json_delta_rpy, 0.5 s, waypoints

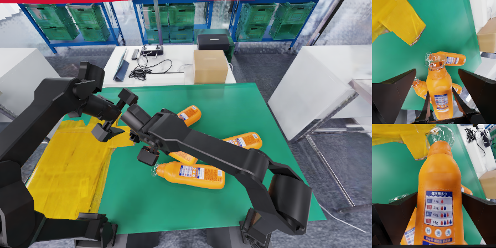R 298 73 168, 54 18 -82, 79 -45 42, 79. L 344 179 208, 34 -31 -89, 66 -60 46, 86. Camera 5 -26 641, 59 -1 -80, -2 -100 0

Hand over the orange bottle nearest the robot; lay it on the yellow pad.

{"right": {"position": {"x": 0.1, "y": 0.1, "z": 0.2}, "grip": 0.44}, "left": {"position": {"x": -6.6, "y": -12.7, "z": -9.4}, "rotation": {"roll": -5.0, "pitch": 9.2, "yaw": 6.9}}}
